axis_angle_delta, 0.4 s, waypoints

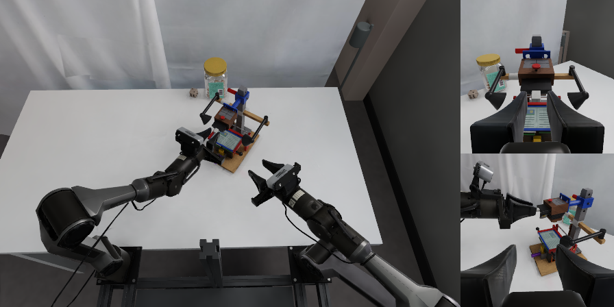R 206 -126 263, 74 61 -28, 64 -77 0, 44. L 342 7 231, 83 -52 -19, -53 -85 0, 23. Camera -142 -38 951, 50 -1 -87, -1 -100 1

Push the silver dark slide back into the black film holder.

right position: 0.0 0.0 0.0; gripper: 4.5
left position: -1.8 1.2 0.0; rotation: 0.56 0.82 -0.13 0.5; gripper: 2.4
